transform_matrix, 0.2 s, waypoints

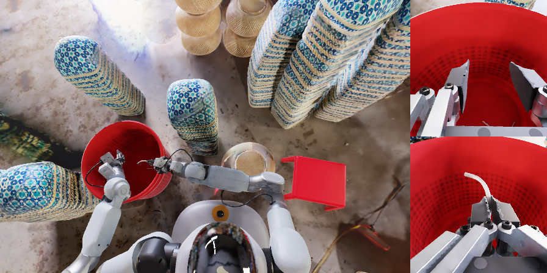R 357 395 443, 21 92 -34, 97 -22 0, 5. L 393 574 464, 64 47 -61, 59 -81 0, 44. Camera 177 12 1507, 29 7 -95, 4 -100 -6
right matrix: 0.076 0.975 0.210 0.357 0.329 -0.224 0.917 0.395 0.941 0.000 -0.338 0.443; gripper: 0.005
left matrix: 0.495 0.591 0.637 0.393 0.363 -0.807 0.466 0.574 0.789 0.001 -0.614 0.464; gripper: 0.044

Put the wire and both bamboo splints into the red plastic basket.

right matrix: 0.071 0.976 0.203 0.358 0.330 -0.216 0.919 0.403 0.941 0.002 -0.337 0.440; gripper: 0.000
left matrix: 0.495 0.590 0.637 0.393 0.363 -0.807 0.466 0.574 0.789 0.000 -0.614 0.464; gripper: 0.045
